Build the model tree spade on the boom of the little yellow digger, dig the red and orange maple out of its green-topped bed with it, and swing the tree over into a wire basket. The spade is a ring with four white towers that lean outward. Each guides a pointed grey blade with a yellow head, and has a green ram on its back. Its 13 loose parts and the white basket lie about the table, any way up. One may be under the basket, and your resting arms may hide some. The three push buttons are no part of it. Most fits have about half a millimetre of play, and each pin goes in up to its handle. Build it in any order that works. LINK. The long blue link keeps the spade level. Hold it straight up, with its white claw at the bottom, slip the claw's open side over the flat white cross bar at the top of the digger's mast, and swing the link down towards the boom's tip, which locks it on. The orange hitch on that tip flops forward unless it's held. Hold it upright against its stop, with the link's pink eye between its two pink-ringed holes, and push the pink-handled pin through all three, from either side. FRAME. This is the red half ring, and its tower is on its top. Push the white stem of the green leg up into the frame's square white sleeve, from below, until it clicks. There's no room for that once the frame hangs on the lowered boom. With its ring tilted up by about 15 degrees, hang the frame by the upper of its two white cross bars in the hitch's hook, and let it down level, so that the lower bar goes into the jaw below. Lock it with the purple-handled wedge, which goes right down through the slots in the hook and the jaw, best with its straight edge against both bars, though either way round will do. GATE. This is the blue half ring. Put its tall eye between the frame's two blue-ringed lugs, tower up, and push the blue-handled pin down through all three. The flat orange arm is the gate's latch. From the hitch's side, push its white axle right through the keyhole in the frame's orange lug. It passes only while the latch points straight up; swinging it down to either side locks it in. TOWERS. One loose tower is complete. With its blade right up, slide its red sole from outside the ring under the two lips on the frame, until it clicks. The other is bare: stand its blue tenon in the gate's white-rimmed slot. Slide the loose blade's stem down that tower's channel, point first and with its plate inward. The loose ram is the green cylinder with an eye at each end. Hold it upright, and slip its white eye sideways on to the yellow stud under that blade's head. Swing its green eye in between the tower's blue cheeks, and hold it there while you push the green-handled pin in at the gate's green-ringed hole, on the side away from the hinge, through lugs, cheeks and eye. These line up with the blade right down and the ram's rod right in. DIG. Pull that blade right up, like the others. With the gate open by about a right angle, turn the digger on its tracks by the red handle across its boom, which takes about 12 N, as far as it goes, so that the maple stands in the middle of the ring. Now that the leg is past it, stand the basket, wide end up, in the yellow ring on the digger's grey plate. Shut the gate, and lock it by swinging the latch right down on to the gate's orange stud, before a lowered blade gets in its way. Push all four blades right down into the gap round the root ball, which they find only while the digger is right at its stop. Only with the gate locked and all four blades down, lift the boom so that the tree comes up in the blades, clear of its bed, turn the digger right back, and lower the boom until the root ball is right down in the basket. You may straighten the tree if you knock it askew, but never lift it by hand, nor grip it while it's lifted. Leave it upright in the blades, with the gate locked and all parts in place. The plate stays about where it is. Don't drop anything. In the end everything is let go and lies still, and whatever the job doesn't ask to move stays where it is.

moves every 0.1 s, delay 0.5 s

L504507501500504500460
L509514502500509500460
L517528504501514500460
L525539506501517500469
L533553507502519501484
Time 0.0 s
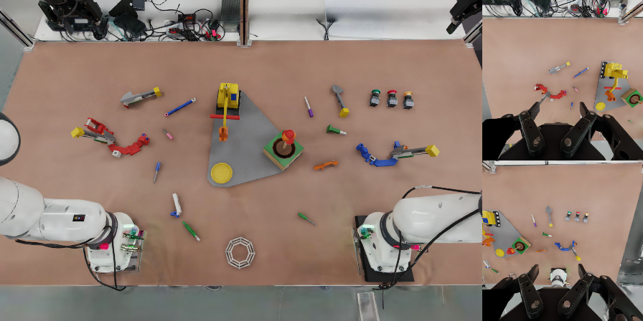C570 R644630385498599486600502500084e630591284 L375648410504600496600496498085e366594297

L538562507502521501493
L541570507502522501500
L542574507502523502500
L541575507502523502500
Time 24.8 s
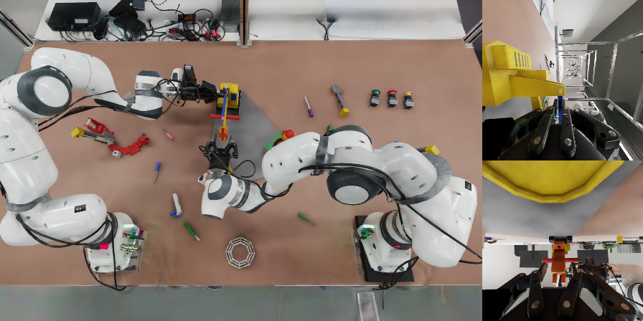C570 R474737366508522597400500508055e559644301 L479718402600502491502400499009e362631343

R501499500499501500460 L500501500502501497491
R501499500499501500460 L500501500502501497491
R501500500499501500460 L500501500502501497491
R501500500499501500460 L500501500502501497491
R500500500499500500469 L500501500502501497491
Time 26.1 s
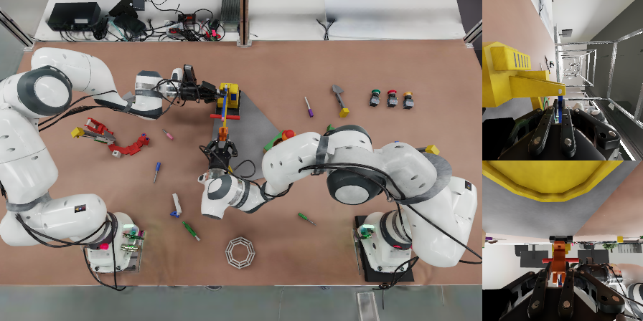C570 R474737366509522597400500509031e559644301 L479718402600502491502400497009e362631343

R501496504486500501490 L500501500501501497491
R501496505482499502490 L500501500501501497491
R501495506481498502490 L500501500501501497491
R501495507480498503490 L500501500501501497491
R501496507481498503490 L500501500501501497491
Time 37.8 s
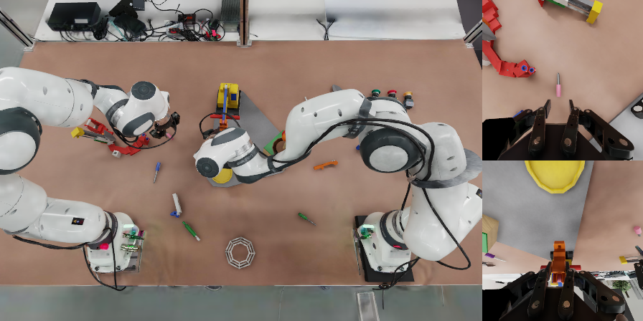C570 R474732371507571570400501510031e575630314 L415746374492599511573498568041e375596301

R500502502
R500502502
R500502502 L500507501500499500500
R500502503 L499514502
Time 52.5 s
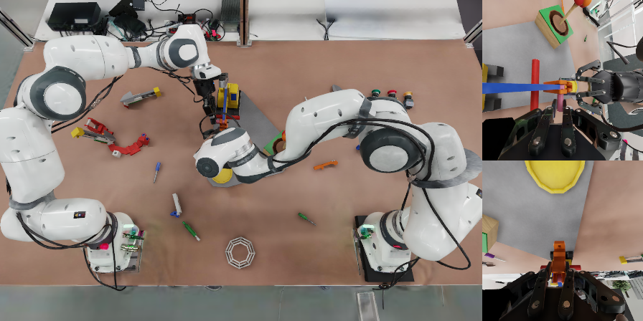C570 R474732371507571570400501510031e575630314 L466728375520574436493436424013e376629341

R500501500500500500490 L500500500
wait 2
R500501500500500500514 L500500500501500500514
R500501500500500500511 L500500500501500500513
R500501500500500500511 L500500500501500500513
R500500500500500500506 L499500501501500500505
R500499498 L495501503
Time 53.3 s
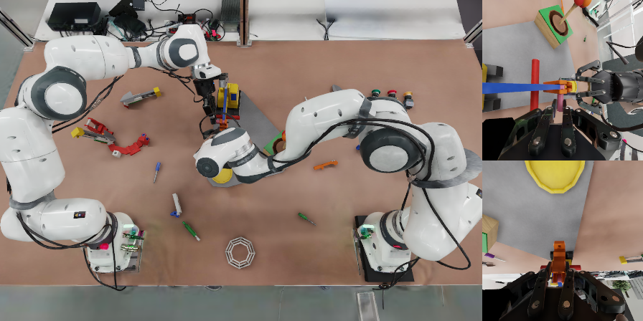C570 R474732371507571570400501510031e575630314 L466728375520574435493435424013e376629341

R500498496 L493501503
R500498496 L493501503
R500498496 L494501502
R501498497 L495501501
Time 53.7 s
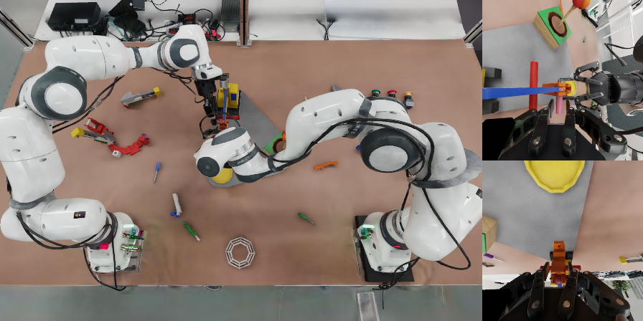C570 R474733372507571570400500509042e575630314 L467728374520573435493435424027e376630341

R502498499 L496501500
R502499500 L497501500
R503499500 L497500500
R503500500 L497500500
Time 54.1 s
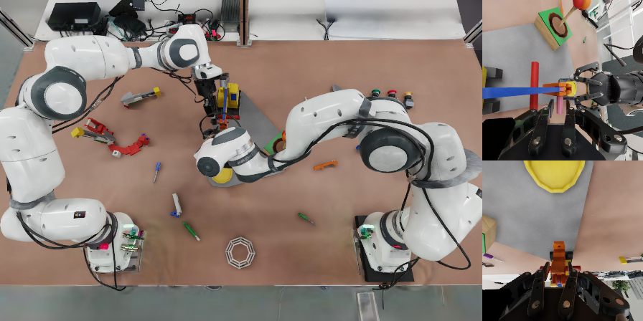C570 R474733371507571570400500509042e575630314 L467728375521573435493435424027e376630341

R503500500 L498499500
R503500500 L498499500
hold
hold
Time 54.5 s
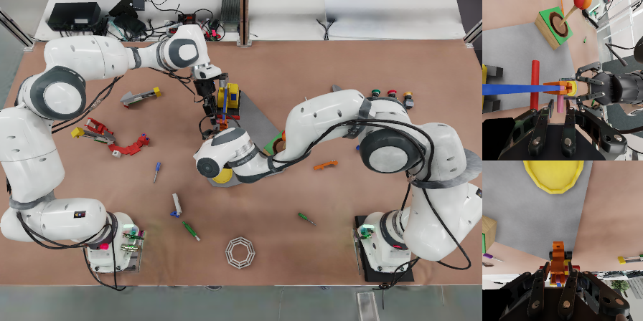C570 R474732371506571570400500509042e575630314 L466728375521573435493435424027e376630341

hold
hold
hold
hold
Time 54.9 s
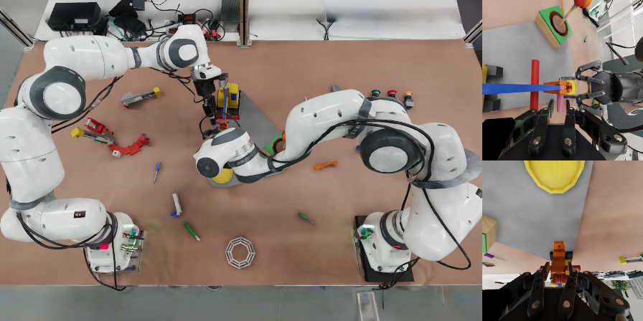C570 R474732371507571570400500510042e575630313 L466728375520574436493436424027e376629341

hold
R499494494 L500494506
R499489488 L498488511
R498482482 L496480518
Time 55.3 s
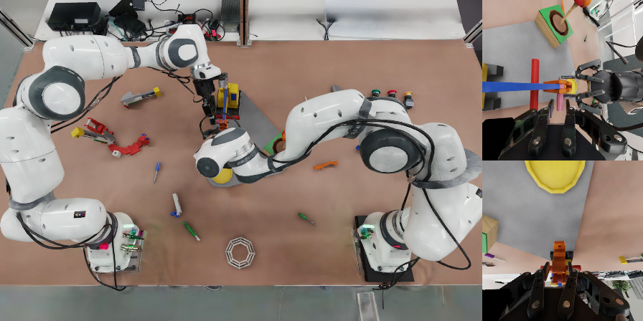C570 R474732371507571570400501510042e575629313 L465728375520574436494436423027e376629341

R498476477 L493473522
R506471476498505501500 L484470523501499504526
R514468478496509502500 L477472523502498508526
R529464481492517504500 L461478516504497513524
R541461483489524505500 L449483510505495517511
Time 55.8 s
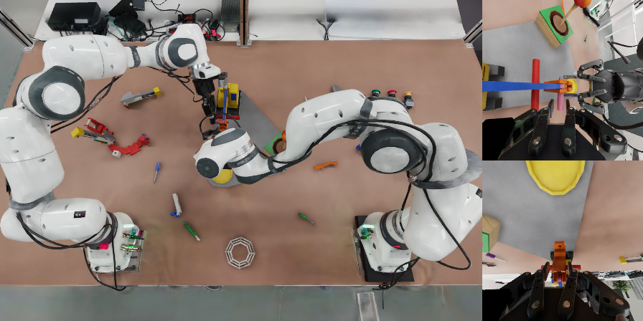C570 R474731369507571570400501510042e576628312 L465727376520575437493437423027e376628341

R557463485486532507500 L433489502506494521500
R567465486485538509500 L420493495506493523500
R571470488486542510500 L410498489506492524500
R572474489487543510500 L406501485506492524500
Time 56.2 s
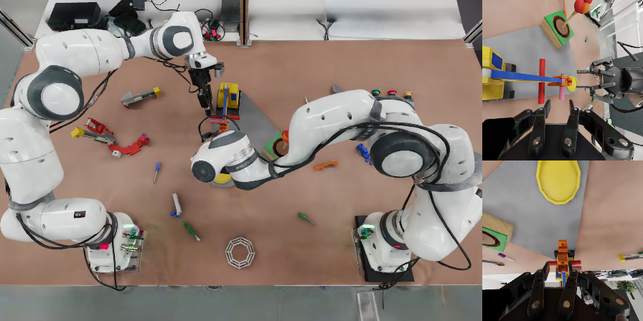C570 R477722361512574566402501518042e578622309 L459720383518578440496439421052e375626339

R569479490489544509500 L405504483507492523500
R567481490490545509500 L408506483508492522500
R563484491491546508500 L410508482509492522500
R561485493492546507500 L412509481509492522500
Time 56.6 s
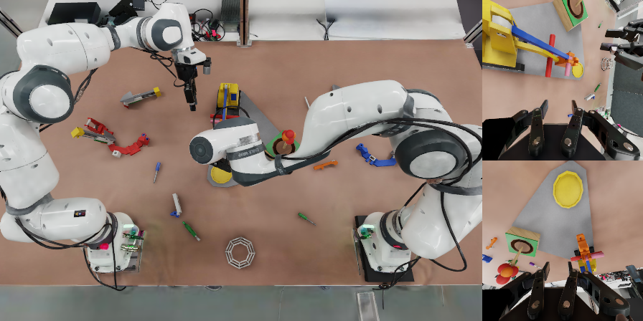C570 R492713355526583549412500547042e585614307 L443718386506584446508445417052e373619334

R558486496493547506500 L414511480509492522500
R555487498494547506500 L415512480509493521500
R552489500495547505500 L416514481509493521500
R550490503496547505500 L416515481510493521500
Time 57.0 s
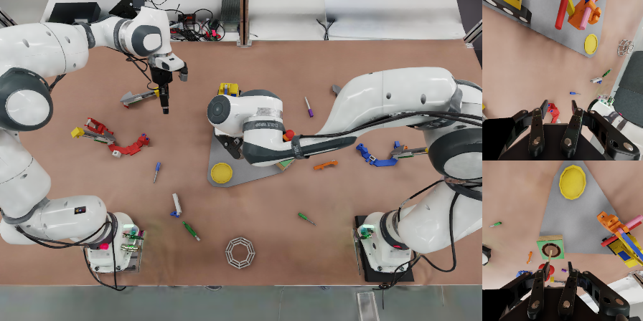C570 R516706350536592517448505585042e598604303 L410720384489587453525456414052e368608323

R548492506497547504500 L421516482510492521500
R546493507498548503500 L425517482510492521500
R544495510498548503500 L438518484509493519500
R542497512499548502500 L449519486508494517500
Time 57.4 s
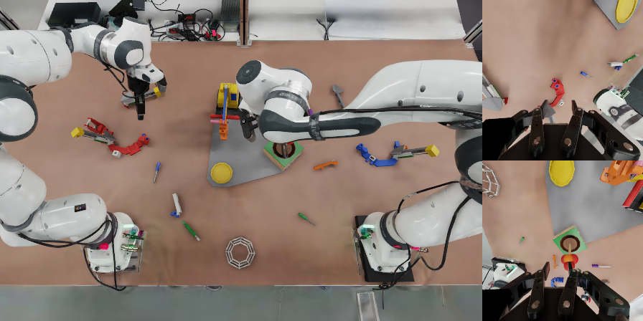C570 R534703346534593490494513599042e607598297 L383724380473587459538471412052e365602314

R540499515499548502500 L465517489507495514500
R538501517499548501500 L476515492506495511500
R537503519499548501500 L488509497505496508500
R536505520499548500500 L496505501504497505500
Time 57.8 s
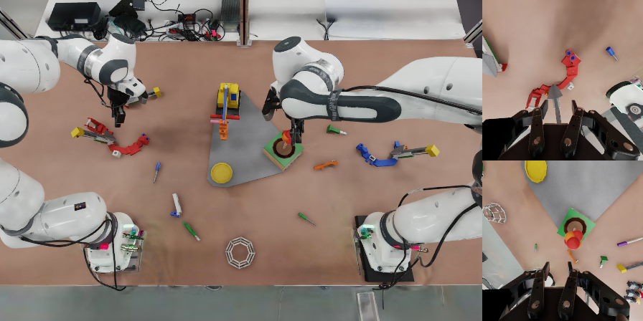C570 R549701345522592468541521589042e613594290 L358729376457583465547487413052e364599310

R536506522499549500500 L500503503503498503500
R535508524498549499500 L501502504502498502500
R535509526498549499500 L502502503502498502500
R535511527497548499500 L502502503502498502500
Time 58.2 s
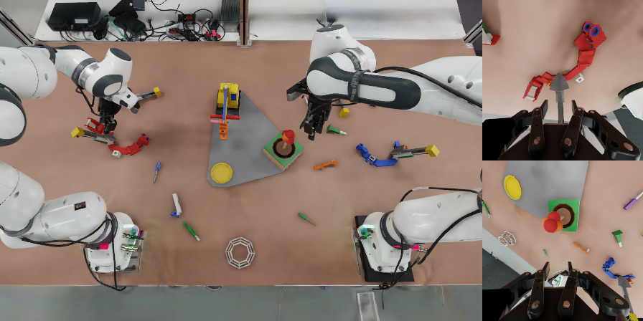C570 R562702347504590456578525557042e617592284 L348733372449580467550497414052e363599309

R535513528497548498500 L502502503
R535514529496548498500 L502503503
R535517531495548498500 L503503502
R535518532495548498500 L503503502
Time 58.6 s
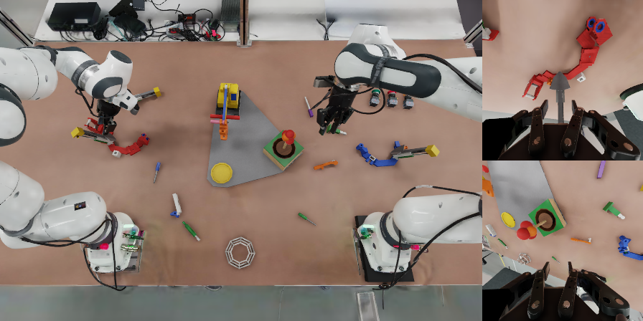C570 R573704351482587454596526511042e620591281 L347733372449579468551498414052e363599309

R535522533494548498500 L502503502
R535524534494549498500 L501502502
R535529534493548499500 L501501502
R535533535492548499500 L500500502
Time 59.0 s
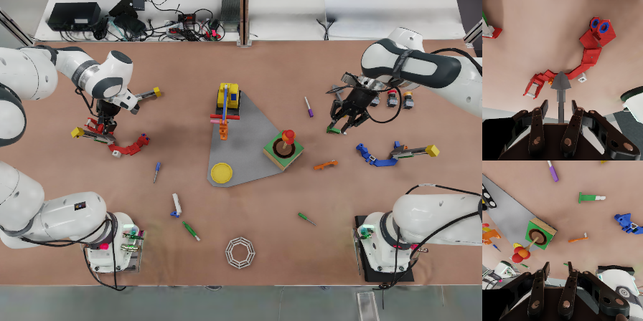C570 R582708356464585460592524468042e622591280 L347733373448579469552500415052e363599309

R535540535491548500500 L500499502
R534546536490547501500
R531554533490545501500
R528560531490543502500
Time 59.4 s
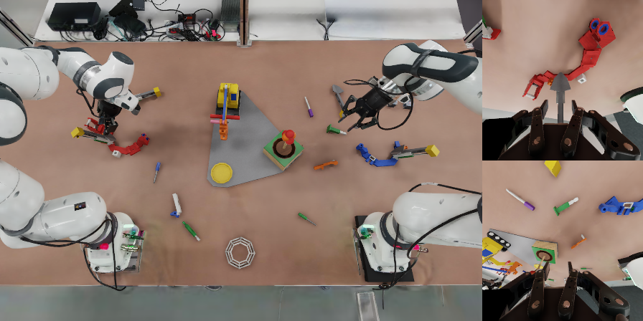C570 R594716363447582478560518422042e625591281 L348734373448579468552500415052e363599310

R523560526491536502500
R519558522491531502500
R515548519493523501500
R512538517495518500500 L499499498
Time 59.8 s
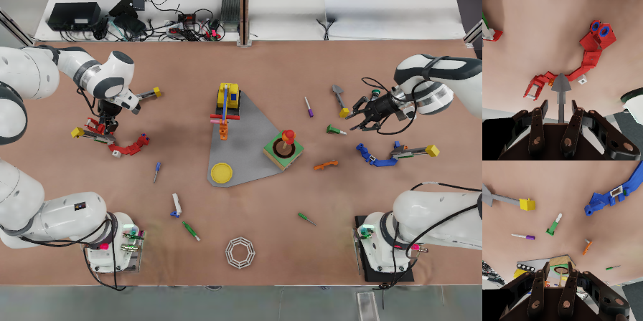C570 R603726371440580499516511402042e628592286 L348734373448579469552501415052e363599310

R509524517498510500500 L499499498
R506513518500505499500 L499499498
R505506518
R505504517
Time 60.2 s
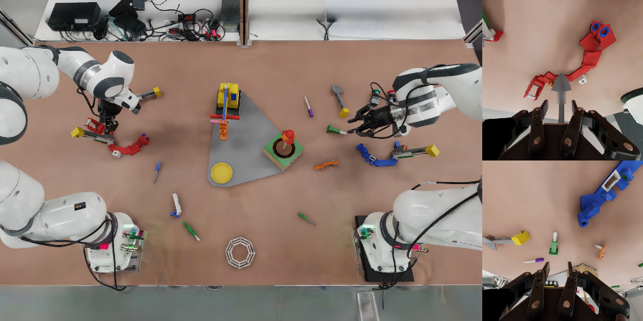C570 R608742374440579513481501402042e632595296 L348734373448579469552501415052e363599310

R504504516
R504505515
R503505513
R501506509
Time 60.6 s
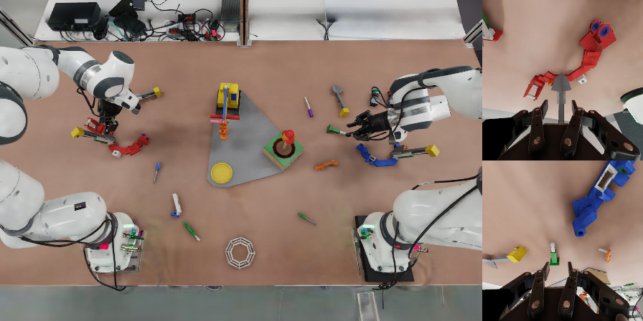C570 R609747374441579515472498404042e635597302 L348734373448579468552500415052e363599310

R500505504
R500504501
hold
hold
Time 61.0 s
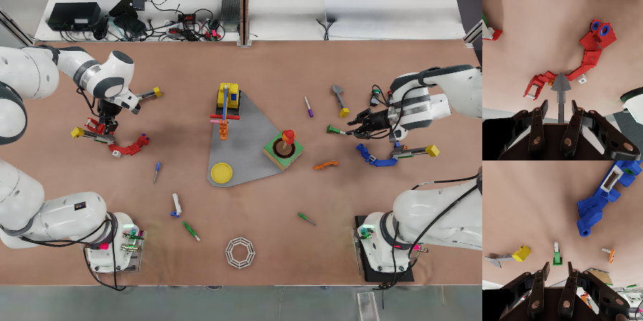C570 R610746377442579517472500404042e635597302 L348734373448579468552500415052e363599310

R500497499
R500497499
R501497499
R501497499
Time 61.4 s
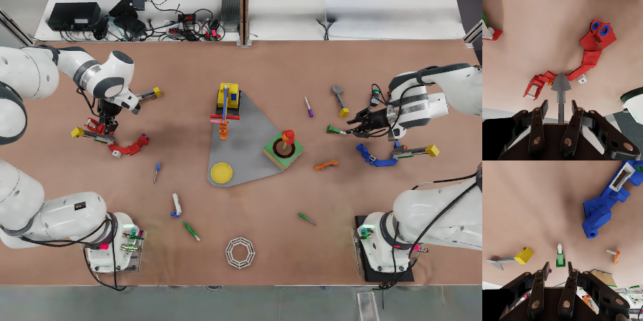C570 R610749378442579517471499404042e636599305 L348734373448579468552500415052e363599310

R501497499
R501497498
R501497498
R501497498
R500497498
R500498498
R499498497
R499499497
R499500496
R499500497
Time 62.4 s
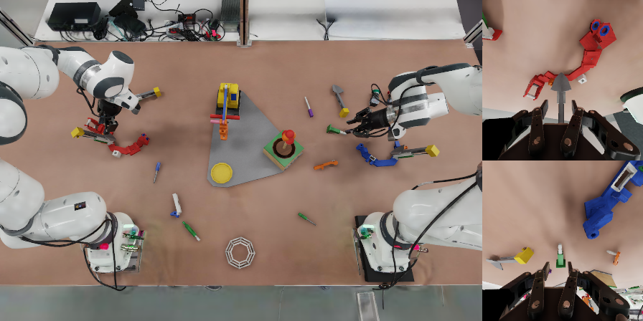C570 R611748379442580517472500404042e636599305 L348734373448579468552500415052e363599310

hold
hold
hold
hold
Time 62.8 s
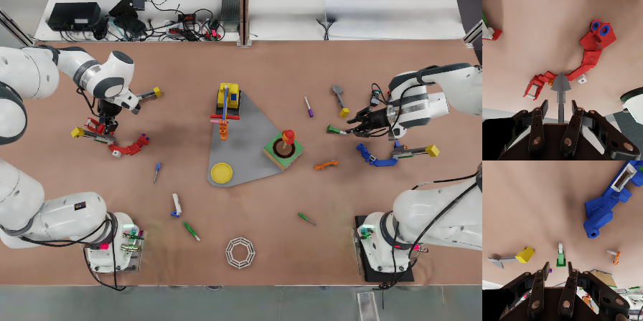C570 R611748378442580517472500404042e636598304 L348734373448579468552500415052e363599310

R496506501 L496505498
R492512501 L493511495
R487519502 L488518493
R485525503 L485523493
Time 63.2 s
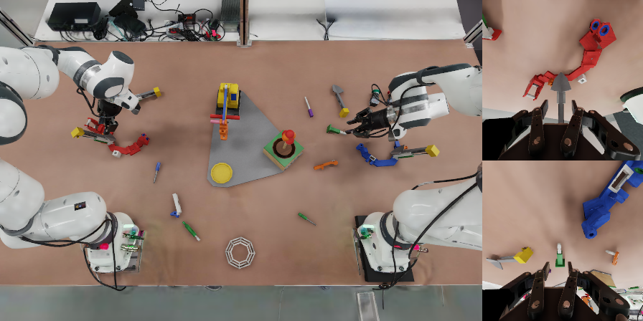C570 R610748378442580517472500404042e635598304 L348734373448579468552500415052e362599310

R488526503 L487522496
R488528505 L489522497
R489527508 L491522499
R490525511 L492521501
R490524512 L493520501
R492521511 L494517502
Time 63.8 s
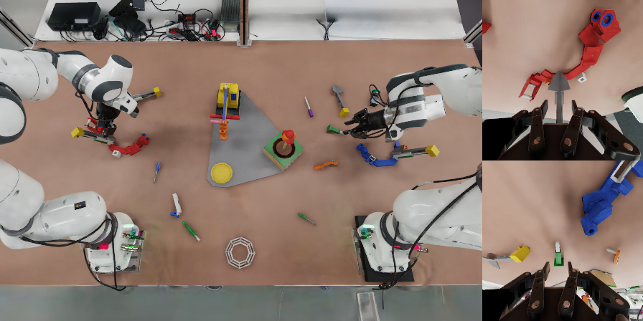C570 R607750377441579517472500404042e635599306 L344737370448579467552499414052e362600310

R493520511 L495516502
R493520510 L495516502503498501500
R493520510 L494517502503498501500
R492521510 L494517502503498501500
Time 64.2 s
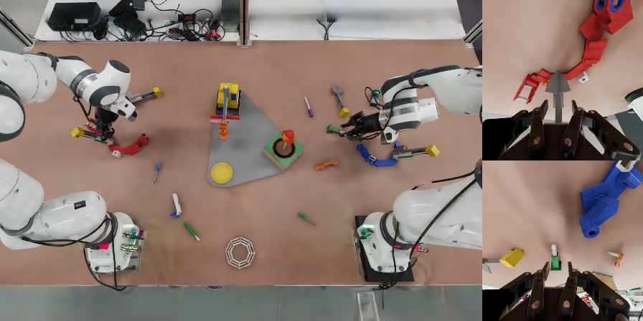C570 R605754377441579517472499404042e636601309 L342741368448579467551498414052e360600311

R494519509 L495516502503498500500
R495517508 L497513503503498500500
R497515508 L498511504503498501500
R498514508 L499510504503498501500
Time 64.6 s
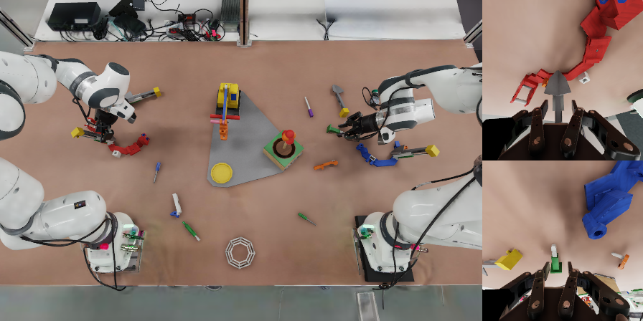C570 R603755377441579517472499404042e636602311 L341743367448579467551498414052e360601312

R498513508 L499510505502499501500
R498513508 L499510504
R498513506 L499509504
R498511504 L500507503
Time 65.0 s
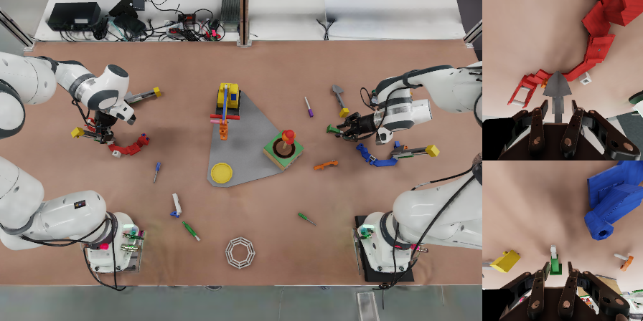C570 R602757378441579517472499404042e636603313 L340744367448579467551498414052e359601313

R500507502 L500503503
R502502501 L501500504
R502498501 L501498504
R502496500 L501497503
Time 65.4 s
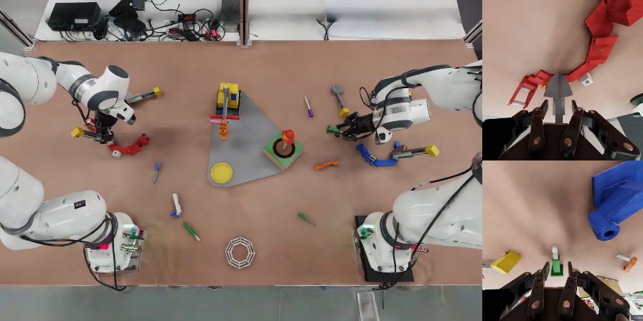C570 R602759379442579517472500404042e637605315 L340746367448579468551499414052e359602313

R500495499 L500497501
R500495498 L499498499
R499495498 L499498498
R500495498 L499498498
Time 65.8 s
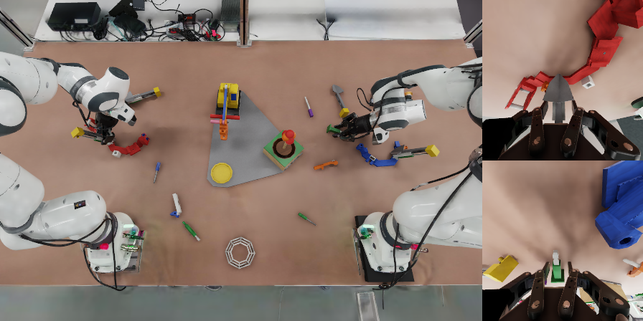C570 R602761380442580516472499404042e637607317 L340747368448579468552500415052e358602315

R500495498 L499498498
R500496498 L499499498
R500496497
R499498496
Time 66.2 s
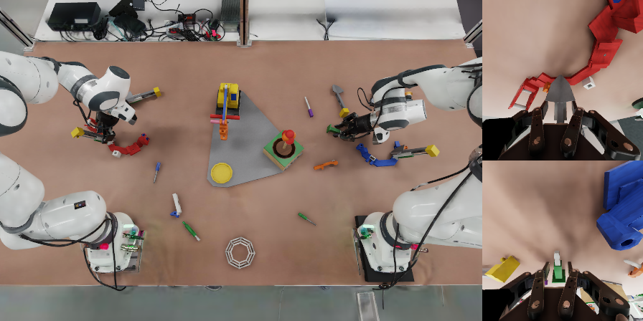C570 R602761380442580517472499404042e637607317 L340747368448579469552500414052e359602315

R499499496
R499499497
R499499498
hold
hold
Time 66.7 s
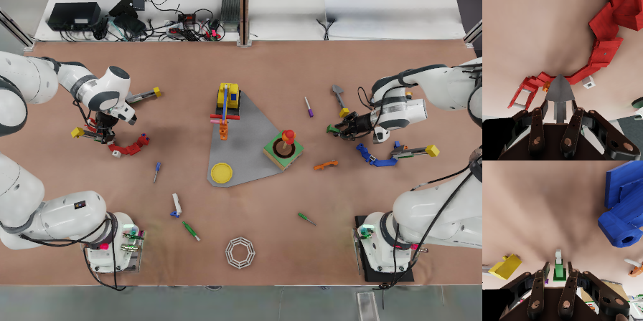C570 R602760381442580517472500404042e637606317 L340747368448579468552500414052e359602315

hold
hold
hold
R500500501499501500460 L500499500500500500460
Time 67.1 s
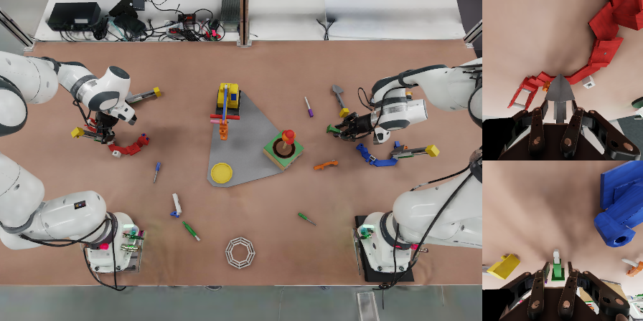C570 R602760380442580517472500404042e637606316 L340747368448579468552500414052e359602315

R500500501499501500460 L500499500500500500460
R500500501500501500460 L500499500500500500460
R500500501500500500474 L500499500500500500466
R500501500500500500484 L500499500500500500475
R500501500500500500484 L500499500500500500474
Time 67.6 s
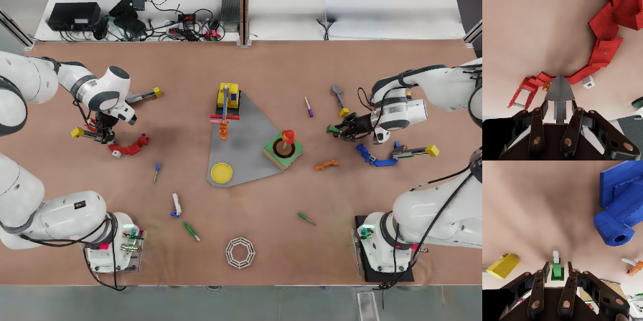C570 R601760380442580517472500404041e637606316 L340747368448579468552500414051e359602315

R500501500500500500484 L500499500500500500474
hold
hold
hold
